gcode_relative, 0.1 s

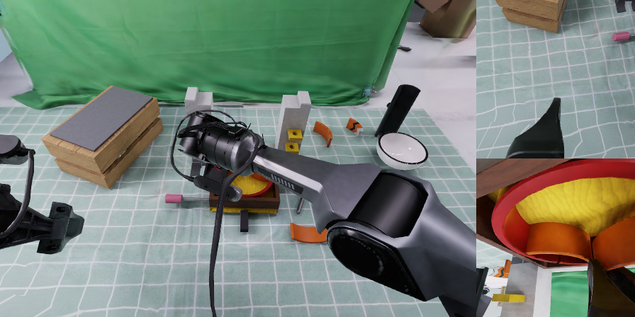R 445 14 65, 58 -28 -77, 41 91 -2, 7. L 206 278 180, 51 -6 -86, -11 -99 0, 83. Camera 12 29 517, 69 -2 -73, 1 -100 3

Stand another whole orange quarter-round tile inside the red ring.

T1 G91 G1 X0.0 Y0.0 Z0.0 A0.0 B0.0 C0.0 S0.0
T2 G91 G1 X0.0 Y0.0 Z0.0 A0.0 B0.0 C0.0 S82.3
